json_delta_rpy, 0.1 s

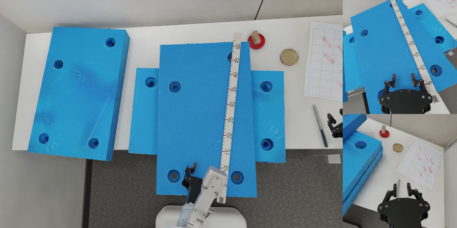R 595 -415 132, 75 14 -65, 34 -92 19, 29. L 430 -7 177, 65 -18 -74, -38 -92 -12, 43. Camera 460 4 894, 19 11 -98, 0 -99 -11

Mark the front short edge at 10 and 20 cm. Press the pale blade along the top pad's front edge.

{"right": {"position": {"x": -2.3, "y": -2.5, "z": -15.0}, "rotation": {"roll": 1.7, "pitch": 0.6, "yaw": -1.7}, "grip": 0.40}, "left": {"position": {"x": -3.4, "y": -13.5, "z": -2.5}, "rotation": {"roll": -1.4, "pitch": 0.4, "yaw": 2.6}, "grip": 0.59}}
